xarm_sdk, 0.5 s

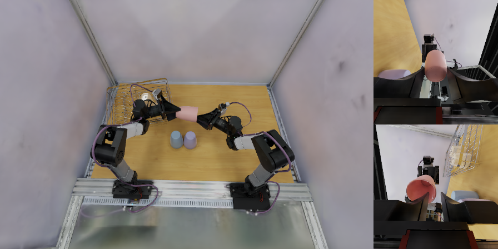R 316 -29 205, 53 85 7, 15 -1 -99, 33. L 330 72 243, 30 -95 6, -16 1 99, 62. Camera -170 16 945, 52 1 -86, 3 -100 0
right.set_servo_cartesian([315.7, -28.5, 204.6, -86.0, -7.7, -32.4])
right.set_gripper_position(327)
left.set_servo_cartesian([329.8, 71.6, 242.5, 86.7, -8.6, 18.1])
left.set_gripper_position(610)

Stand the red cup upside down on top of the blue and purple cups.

right.set_servo_cartesian([302.0, -100.9, 206.3, -87.1, -8.4, -32.5])
right.set_gripper_position(340)
left.set_servo_cartesian([327.1, 88.8, 249.3, 92.8, -11.6, 16.0])
left.set_gripper_position(203)
